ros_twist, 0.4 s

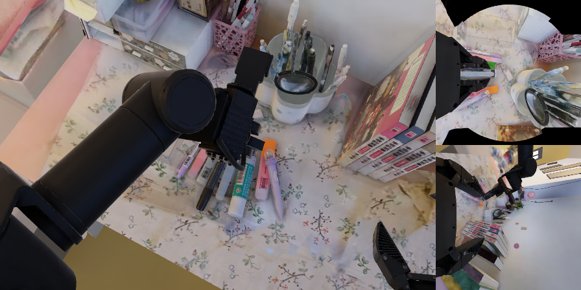R 269 -238 221, 97 10 -24, 11 -99 3, 108. L 473 -54 32, 24 -15 -96, -53 -85 -1, 27. Camera 155 55 833, 37 -9 -92, -22 -97 0

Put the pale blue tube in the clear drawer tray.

right_twist: {linear: {x: 0.000, y: 0.000, z: 0.000}, angular: {x: 0.00, y: 0.00, z: 0.00}}
right_gripper: {position: 0.108}
left_twist: {linear: {x: -0.047, y: 0.030, z: -0.003}, angular: {x: 0.02, y: 0.05, z: 0.01}}
left_gripper: {position: 0.009}
